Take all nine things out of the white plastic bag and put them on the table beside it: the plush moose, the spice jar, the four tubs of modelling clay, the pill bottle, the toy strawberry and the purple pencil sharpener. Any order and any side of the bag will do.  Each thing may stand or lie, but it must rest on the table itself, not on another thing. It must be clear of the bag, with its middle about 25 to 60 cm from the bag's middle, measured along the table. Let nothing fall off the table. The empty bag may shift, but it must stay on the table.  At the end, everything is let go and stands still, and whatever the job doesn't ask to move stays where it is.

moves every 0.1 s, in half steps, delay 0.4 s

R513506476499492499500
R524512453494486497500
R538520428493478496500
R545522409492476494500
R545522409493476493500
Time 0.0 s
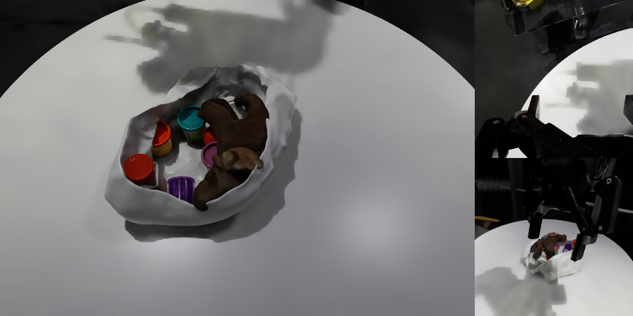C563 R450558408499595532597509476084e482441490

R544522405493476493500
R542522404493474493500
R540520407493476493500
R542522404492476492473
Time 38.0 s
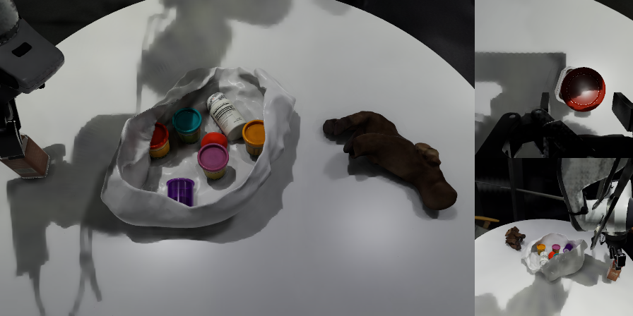C563 R411618319471595488461500592065e457503429

hold
R508474508
R518448516
R542418523500508500500
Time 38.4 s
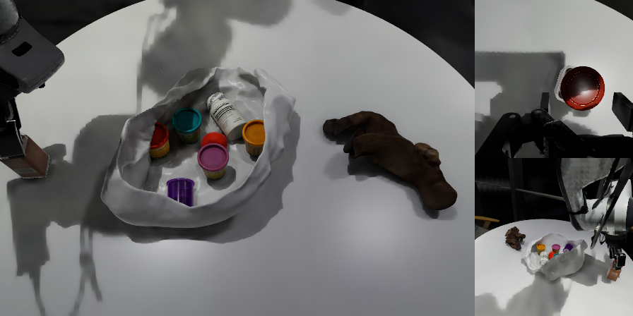C563 R411618319471595488462500592065e457503429

R564398530501518501500
R585412531501524504500
R599436531503528506500
R600462530503526506500
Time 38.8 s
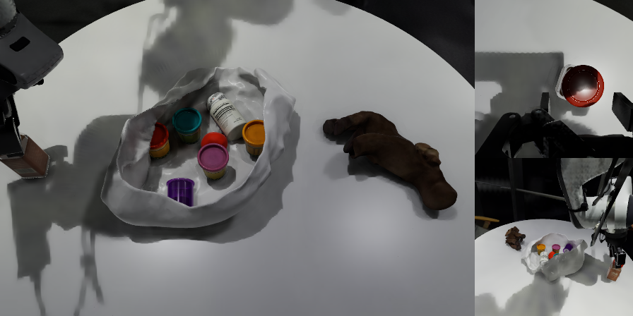C563 R412614319471595488462500592065e458500430

R595484530501528507512
R588492525500528508512
R579496523500528508510
R579496520499528510500
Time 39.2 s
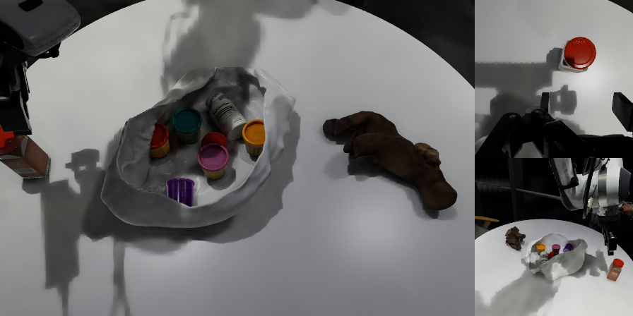C563 R424602321471595491471500596065e463489432

R581494516499528510500
R579494514499528510500
R581494513499528510500
R582494511499528510500
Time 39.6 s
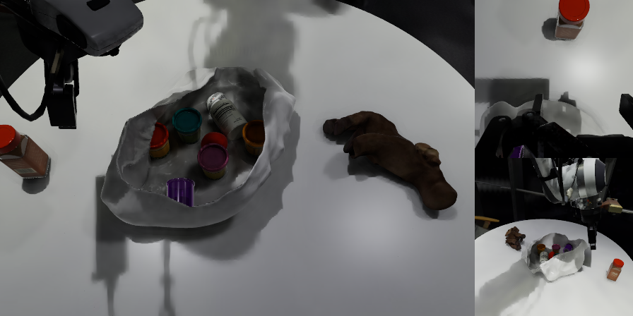C563 R440601323469595496484499599077e471485432

R581494510497526508500
R582496508497528508500
R583496504497528508500
R582496503497528508500
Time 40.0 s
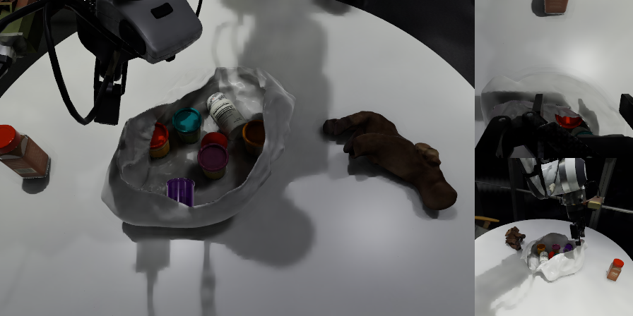C563 R454600325466594501497498600077e478484431

R586498499497528506500
R585504494497528506500
R576508492497526506500
R558514487497522506500
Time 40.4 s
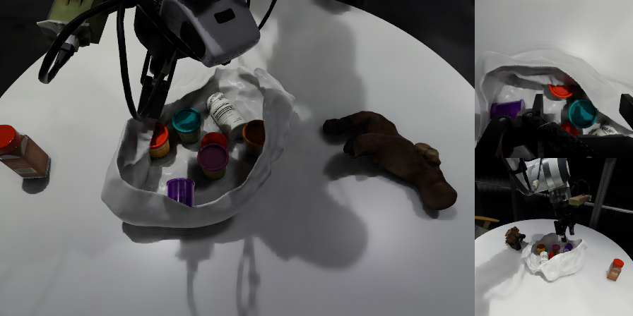C563 R468600328464593506509497600077e485483431

R534530486496520504500
R514542486496518504500
R503548486496516504500
R500546486497514503500
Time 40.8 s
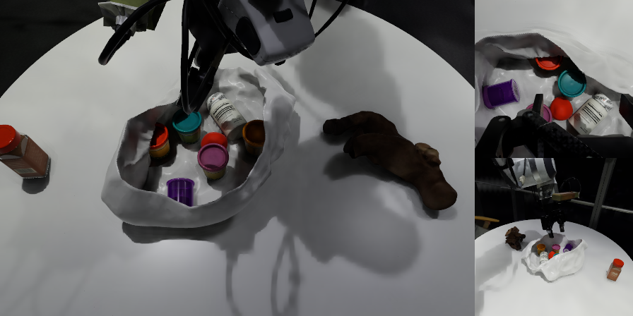C563 R481599331463592510520497598077e491484430

R503540486497512503500
R506534483496512504500
R506530483496510504500
R506528483496510504500
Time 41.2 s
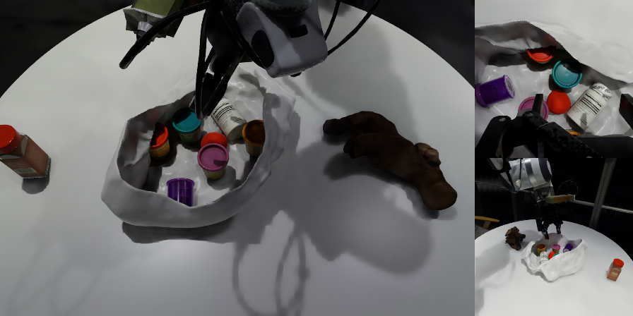C563 R484603332462592513527498596077e493487429

R506528483497510503500
R504524484497508503500
R503518483497506503500
R503514483496504504500
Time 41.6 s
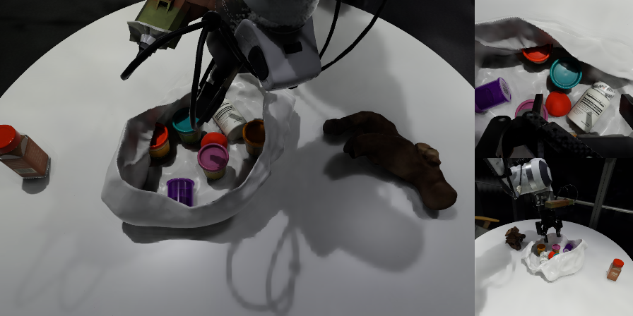C563 R485607332462592514531498595077e493490428

R501510482496504504500
R501508482497504503500
R501508482497504503500
R501510484
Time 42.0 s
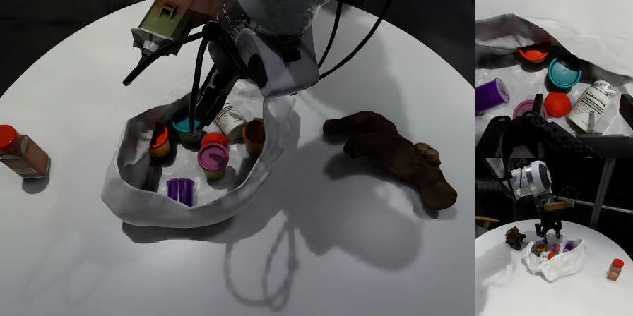C563 R485609333463592515533498594077e494491427

R503508489
R501506493
hold
hold
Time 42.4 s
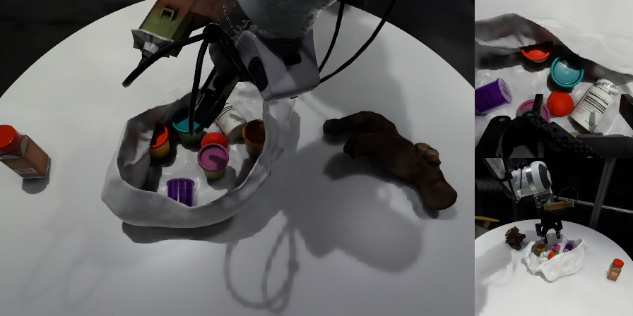C563 R485609331462591515534499594077e494493427

R497498503
R499498504
R499498504
R500498506
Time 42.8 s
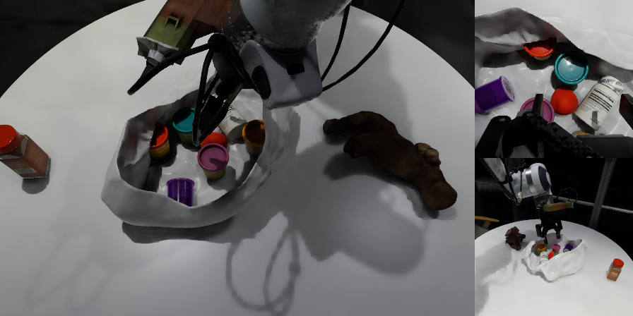C563 R485611330461591515535500594077e495495426

R500498506
R499498504
R499498504
R500498506
R492518506
R482538507
R472560508
R466580506
R463590503
R465594501
R469580500494496500500
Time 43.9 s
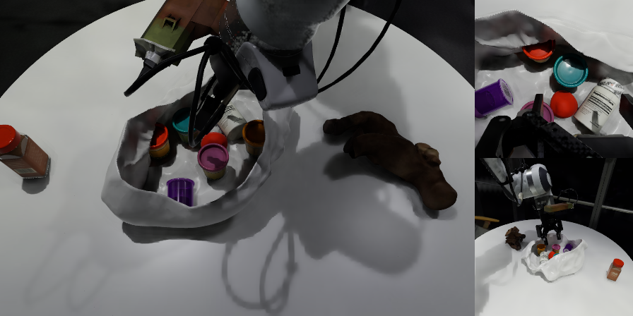C563 R484612331461591516536499593077e495496426

R475568497494496500500
R480548494494496500500
R484536493494496500500
R487526490494496500500
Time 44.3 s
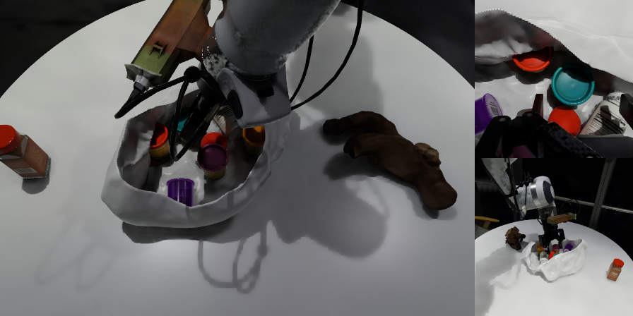C563 R479624334462591517537497593077e493500424

R490522490496496501500
R492518489496496501500
R494516489494496503500
R494514486494494503460
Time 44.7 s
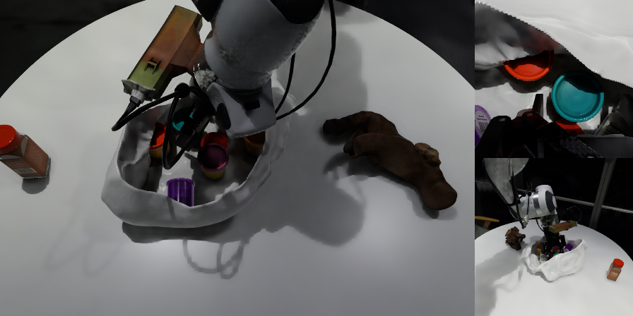C563 R476630335463591517537497593077e492504423

R494512486493494501460
R494512486494496503460
R493512487494496503460
R494510492496496501460
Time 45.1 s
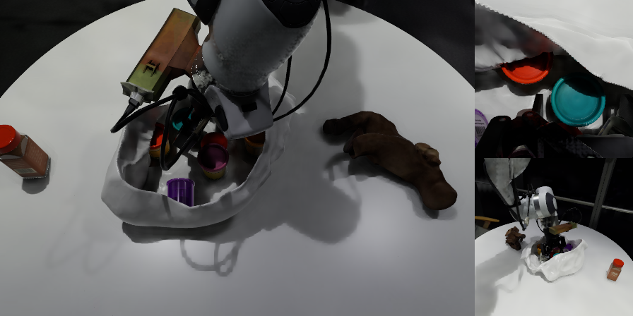C563 R476632335463591518537497593076e492504423

R496510493497498500460
R497510497497498500460
R499510499500500500460
R500510500
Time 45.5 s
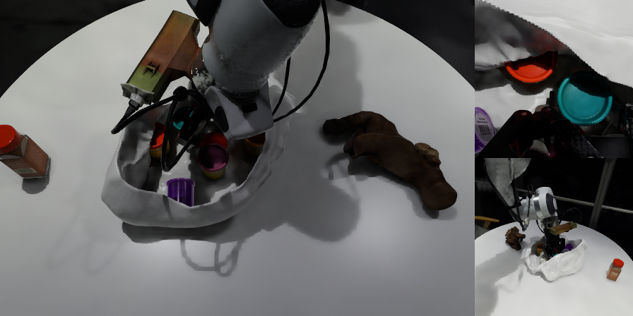C563 R476632334462591516536499593050e492505423

R500508503
R500508503
R500508503
R504492501
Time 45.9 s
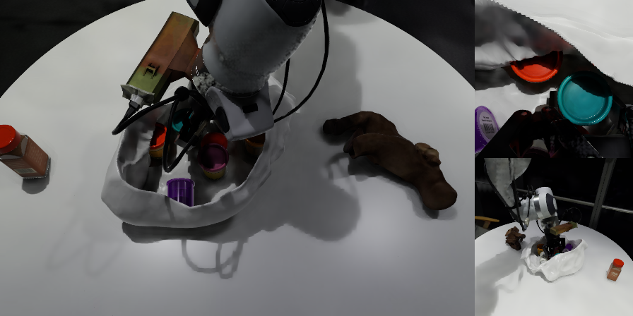C563 R475632333462591514535500594050e492505423

R507478501
R511452503
R517428503
R518404501
R520384503
R518372510
R517368514
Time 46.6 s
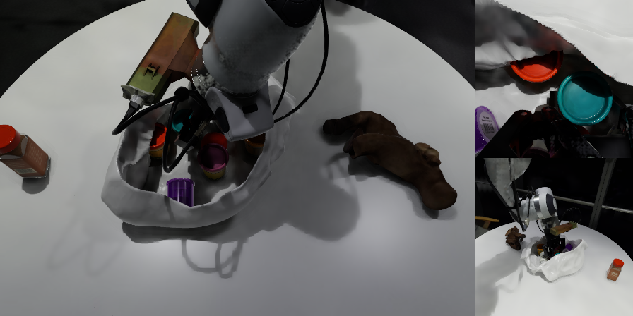C563 R475632333462591514535500594050e492504423

R516370518506500500490
R516372521507498499490
R508376525508498500490
R501378527508498500490
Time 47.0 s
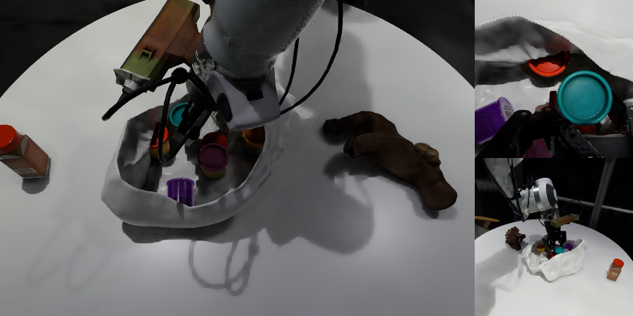C563 R476622330462592512535502594050e492499424

R480390531510498499490
R462402535508498497490
R466426537508498497490
R477446534508498497490
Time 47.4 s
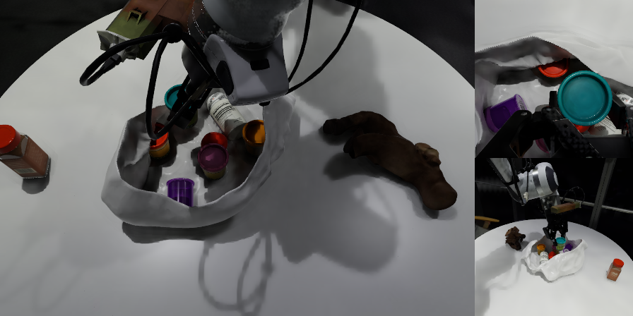C563 R477608328461591511536504593050e491492427

R496458533508498497490
R508466528508498497490
R513466524507496499490
R513464521507496499490
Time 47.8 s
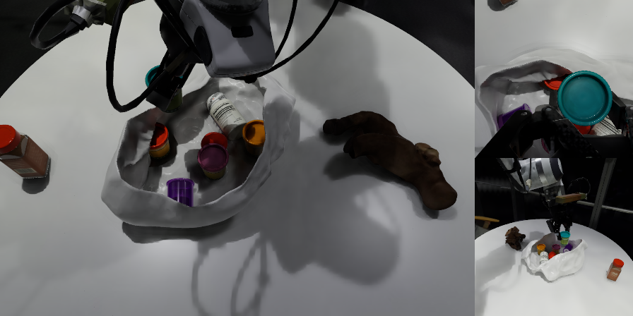C563 R471599329461591512536503593050e490486429

R511466520506498497490
R511472517
R508486511
R504498507
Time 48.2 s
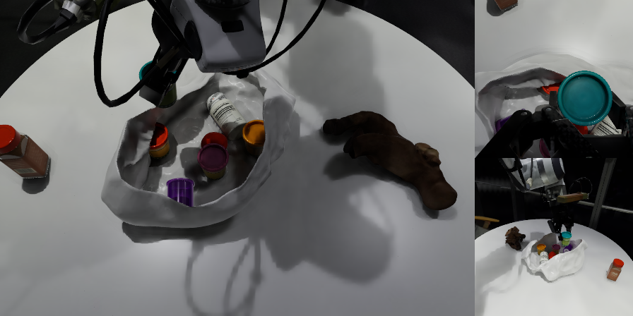C563 R470598330461591513535502593050e489485430

R501506501
R499510499
R499508496
R499504493
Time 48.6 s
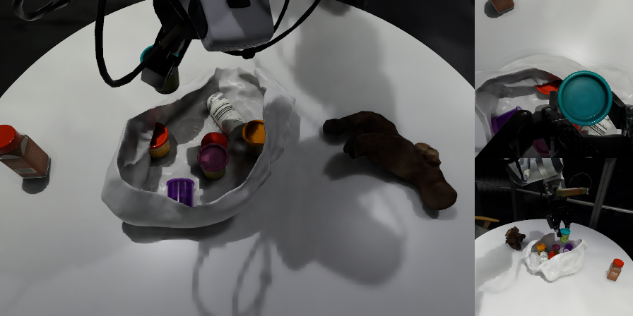C563 R472593333462591514535500594050e489481432

R497504492
R497504492
R497504492
R497504492
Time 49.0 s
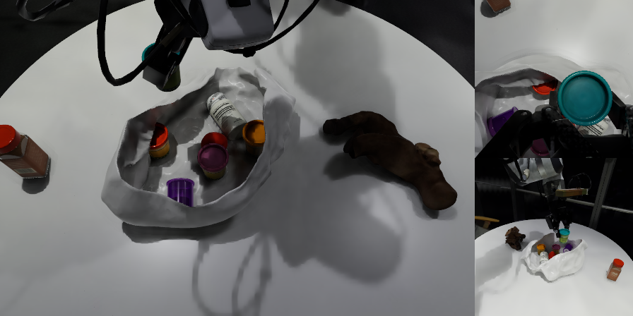C563 R472594334462591515535499594050e489481432

R497504492
R473504499
R446502506
R422502513
R409502523
R407500531
R408496538
R411490541
R412486542
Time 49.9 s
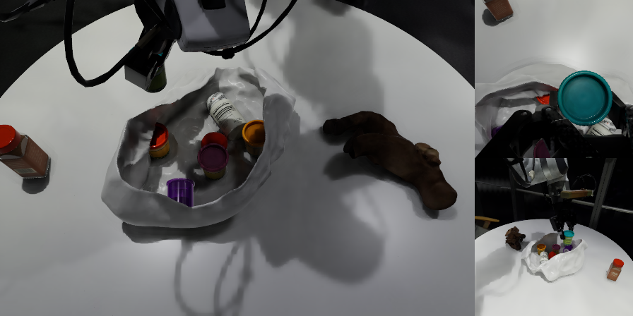C563 R465595334462591515536500593050e487481432

R412486542
R412486542
R412492542
R412496542500494503490
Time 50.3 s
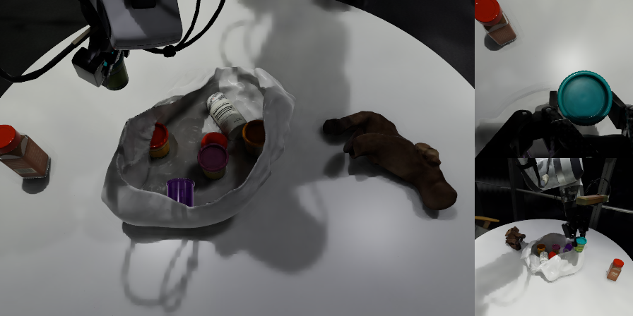C563 R450596337463592515537499593050e482480433

R415506542500494503490
R417514541500494503490
R422528538500494503490
R425538535500494503490
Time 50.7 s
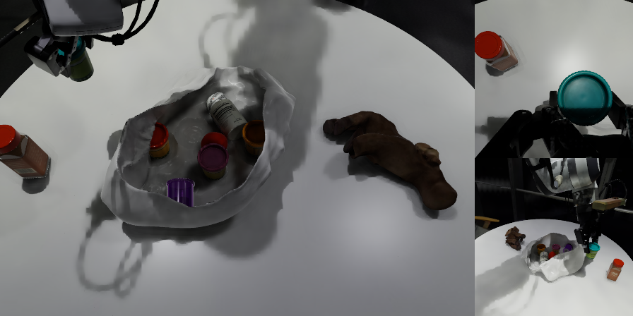C563 R437596341464592515537499593050e477478434

R435554528499494504490
R442568524499494504490
R453582518500494503490
R463588514500494503490
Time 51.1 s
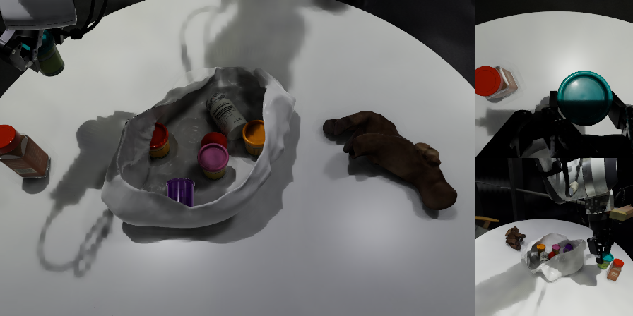C563 R424599346464592516537499593050e472478435

R472590508500494503490
R479584501500496506490
R483564494500496506490
R486554489499496504490
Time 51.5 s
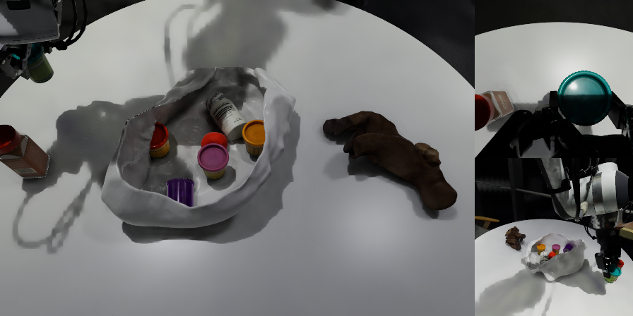C563 R415609349464592515537499593050e468482434

R489544486497498506490
R489538486497498506490
R489534489497498506490
R490528490497498506490
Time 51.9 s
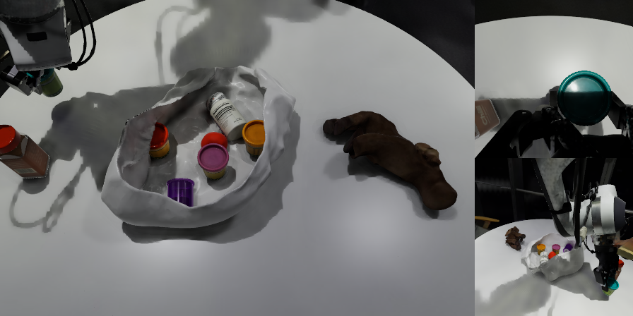C563 R413622352464592516536498593050e466489431

R490524490497500506490
R490520490497500506490
R490520490497500506490
R490520493497500506490
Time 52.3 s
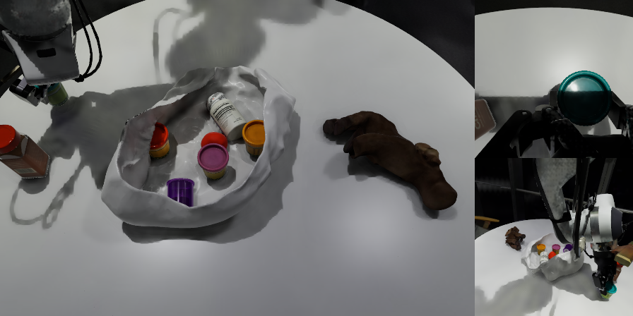C563 R413628351464592516535498594050e466493429

R490520493
R490514493
R492508492497498506490
R492504492
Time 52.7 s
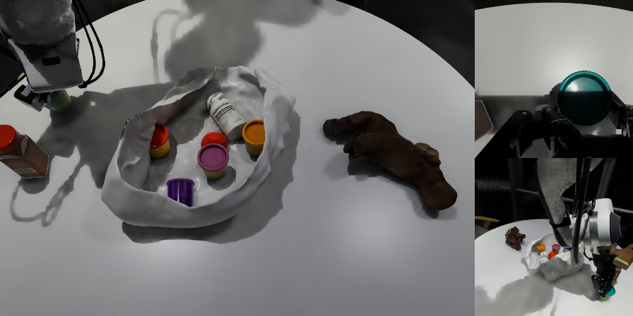C563 R413631351464592516535498594050e465496428

R492504494
R492504494
R492504494
R494504494
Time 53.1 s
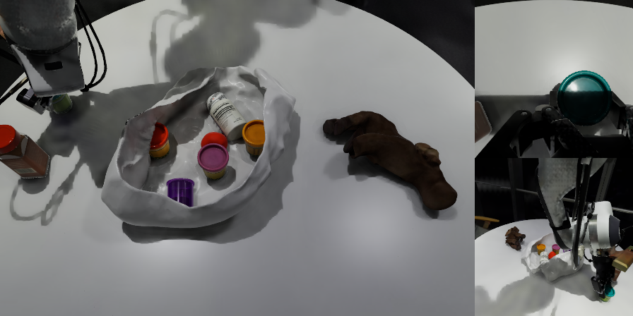C563 R413633351464592516535498593050e465497428

R497504497
hold
hold
hold
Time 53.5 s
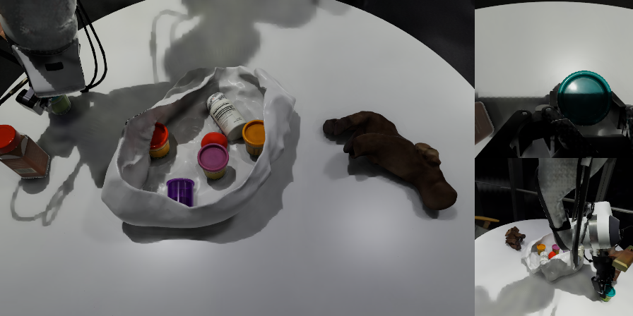C563 R412633350462591515535499594050e465498428

hold
hold
R500502500500500500522
R500502500500500500522
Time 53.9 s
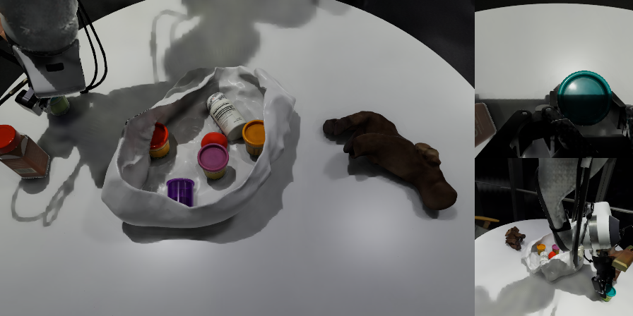C563 R412633350461591514535500594050e465498428

R500502500500500500522
R500500500501500499516
R500494500500500500508
R501490499
R501490499
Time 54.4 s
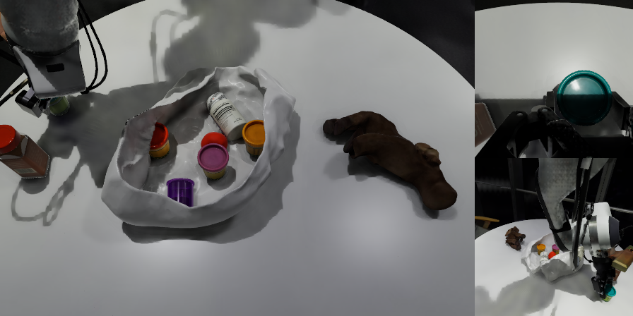C563 R412633350461591514535500594060e465498427

R501492501
R503492503
R503494506
R503494506
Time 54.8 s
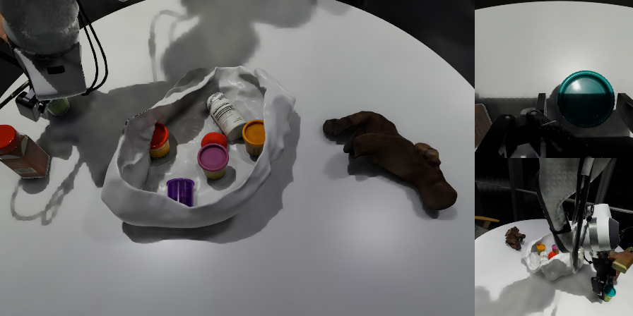C563 R412634350461591514535500594072e465499427

R503494506
R517468506
R530442507
R541404507
R547374510504498501500
R559360506506496503500
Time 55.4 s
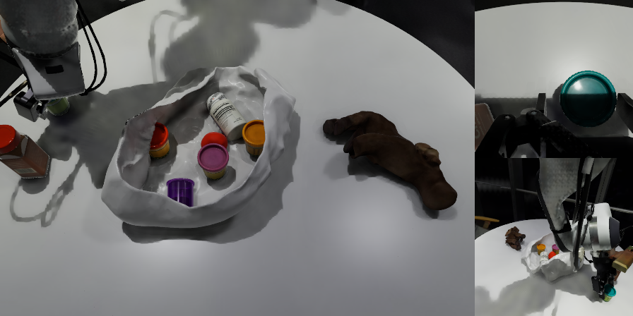C563 R411633349461591513535501594072e465498428

R569358504506494503500
R582388500506494503488
R588418497506494503488
R585446494506496503491
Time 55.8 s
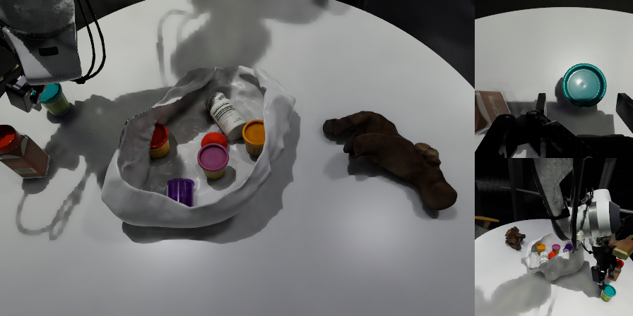C563 R415621347461591512534502594072e467491430

R586470490506496503500
R588484486506498503500
R588490480504498504500
R588494472504498504500
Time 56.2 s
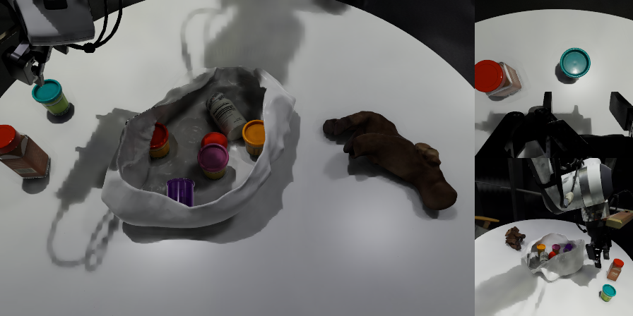C563 R426603343459591511531502595060e473480434

R588496466503498506500
R586500462503498506500
R585506458503500506500
R585512455503500506500
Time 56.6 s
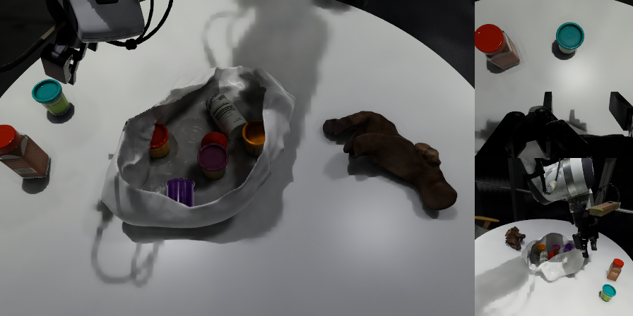C563 R440600341458590512528501596060e479478434

R585514452503500506500
R588516452503498506500
R589516451503498506500
R588514452503498506500
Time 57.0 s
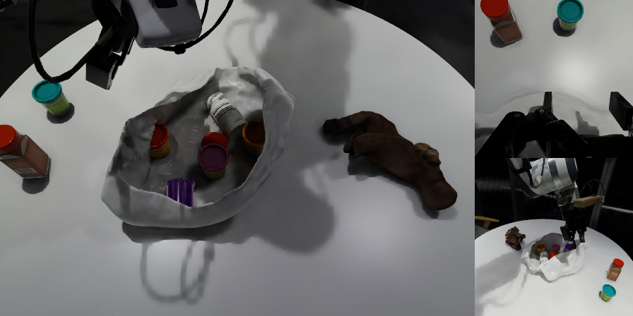C563 R453598337457589511526500596060e484479433

R589518451503498506500
R586522451
R581526453
R562526460501500504500
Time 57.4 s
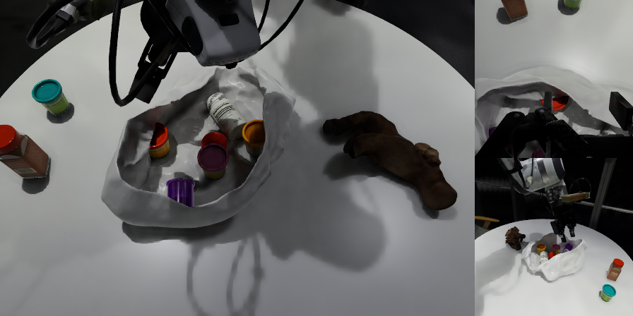C563 R467598331455589511524500597060e489484430

R537540472
R516550482
R501554487
R497552489
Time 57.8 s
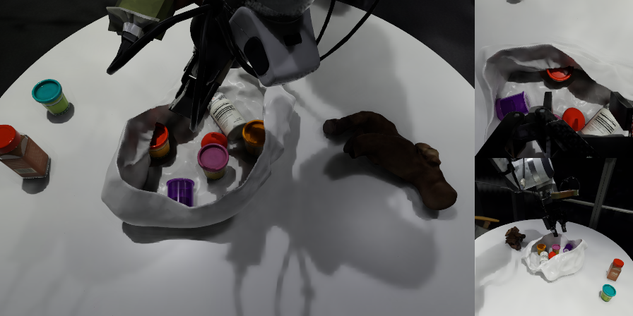C563 R479598326453588510522500598060e495490428

R497544489501500501500
R496538487
R496534487
R496532487
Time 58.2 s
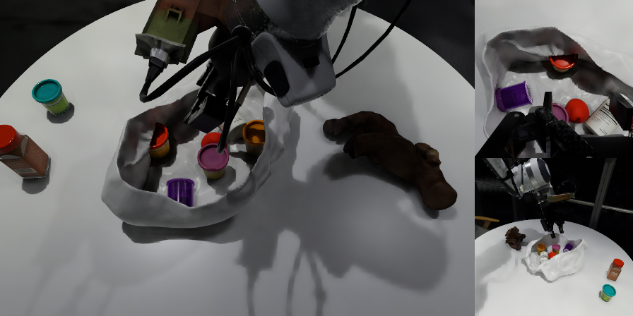C563 R482603324452587511522500598060e497496426

R496532487
R497530486
R499526484
R500522486
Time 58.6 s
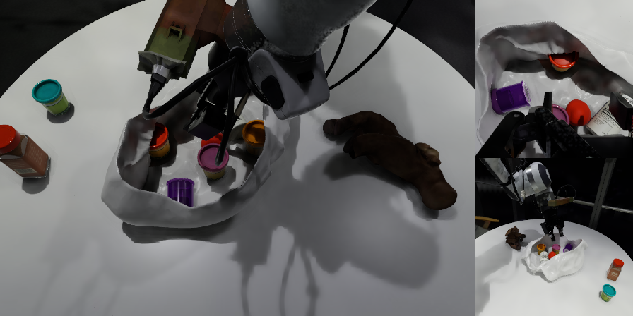C563 R481607324452587512522499598060e496499425

R500518486
R500516486
R500516486
R500516486
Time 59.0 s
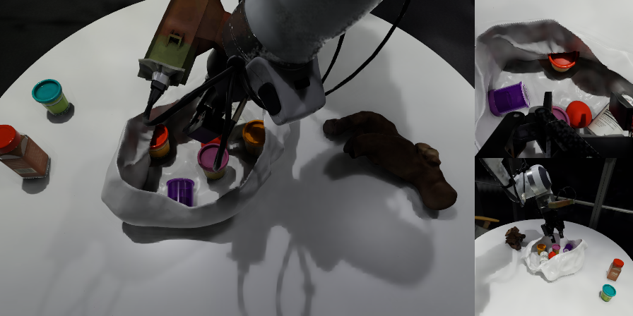C563 R481609324452587512522499598060e496501424

R500516489
R500512492
R503506494
R503500497
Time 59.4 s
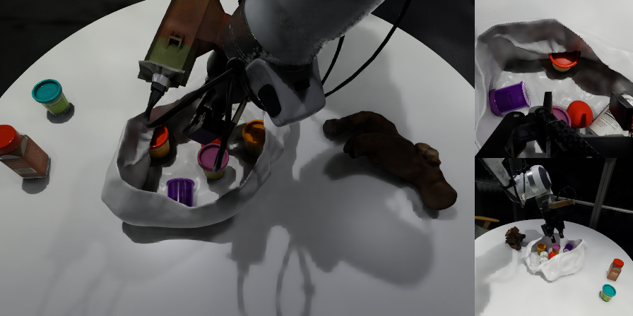C563 R481609324452587512522499598060e496501424

R503496500
R501496501
R501496501
R501498504
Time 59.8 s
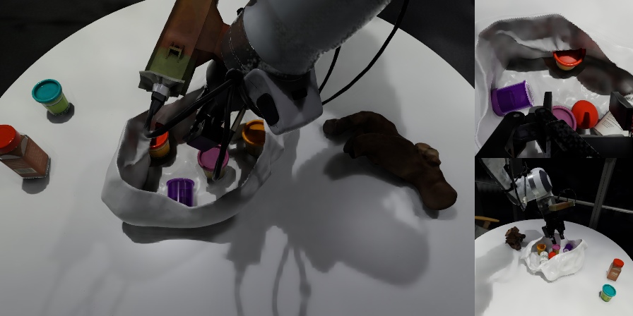C563 R480612323452587511522500598060e496504424

R501498504
R500498506
R499498504
R499498504
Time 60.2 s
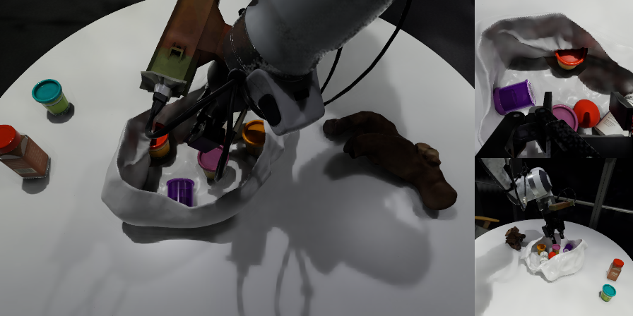C563 R481611322451587511521500598060e497504423

R500498506
R501498504
R501500504
R492516506501500501500
R483532506501498501500
R470550507
R463566503500496500500
R459576501
R456578501
R458576503
R460570503
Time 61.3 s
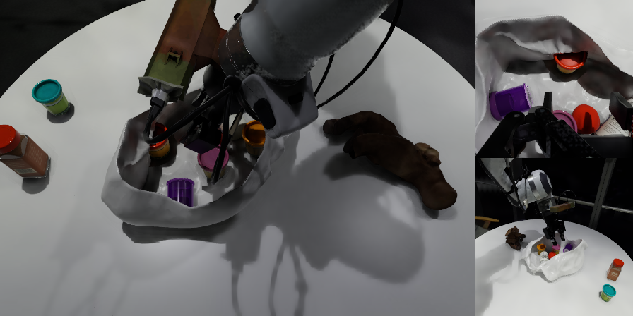C563 R478614323450586511521499598060e496505423

R470554499
R473544499
R476536496
R476530496
